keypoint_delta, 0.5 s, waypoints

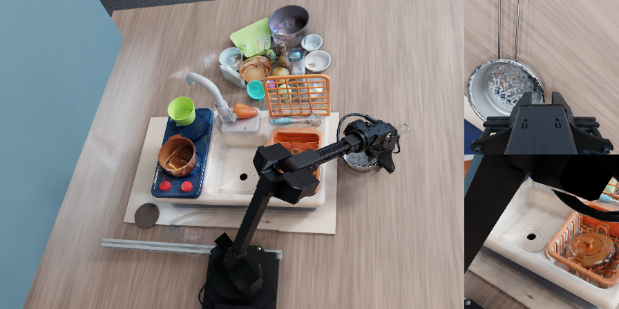R 99 939 486, -3 99 10, 52 10 -85, 26. Camera 976, -22 84 50, 97 25 0

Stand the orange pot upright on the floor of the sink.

R477403500493503492505500489
